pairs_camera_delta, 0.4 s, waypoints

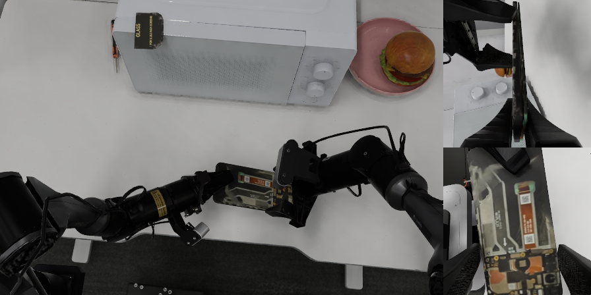R 106 82 851, -57 28 77, 23 -85 47, 83. L 9 59 844, 86 -31 40, -28 37 89, 9. Camera 942, 0 -34 -94

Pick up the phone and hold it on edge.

R: position x=+0 y=+1 z=+0 rotation rx=+0.0 ry=-0.2 rz=-0.7 grip=+17 | L: position x=+0 y=+0 z=+0 rotation rx=-0.1 ry=+0.1 rz=-0.5 grip=-7
